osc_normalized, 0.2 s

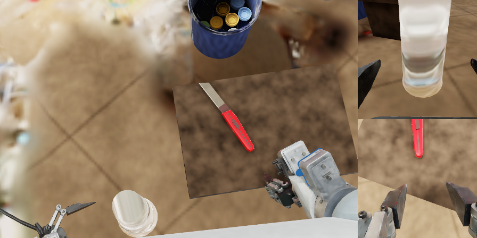R 249 -179 217, 42 18 -89, 43 -90 2, 50. L 187 154 109, 33 -90 -29, -94 -35 1, 101. Camera 101 18 1205, 26 -3 -97, -10 -100 0

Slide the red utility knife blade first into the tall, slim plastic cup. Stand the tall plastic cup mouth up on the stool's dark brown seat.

[0.094, 0.074, 0.053, 0.009, -0.007, -0.003, 0.00, 0.027, -0.072, -0.016, -0.004, -0.002, 0.004, -1.00]
